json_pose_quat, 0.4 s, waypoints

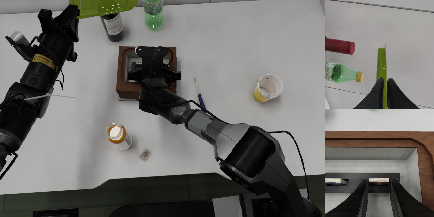R 436 13 76, 64 -3 -76, -6 -100 0, 24. L 466 187 325, 95 -30 -13, 16 7 99, 3. Camera 97 7 862, 26 -1 -97, -4 -100 0
{"right": {"position": [0.436, 0.013, 0.076], "rotation": [0.008, 0.939, -0.027, 0.344], "gripper": 0.024}, "left": {"position": [0.466, 0.187, 0.325], "rotation": [0.553, 0.580, 0.478, 0.359], "gripper": 0.003}}

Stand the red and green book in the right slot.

{"right": {"position": [0.434, 0.012, 0.090], "rotation": [0.003, 0.937, -0.029, 0.348], "gripper": 0.034}, "left": {"rotation": [0.554, 0.580, 0.478, 0.359], "gripper": 0.000}}
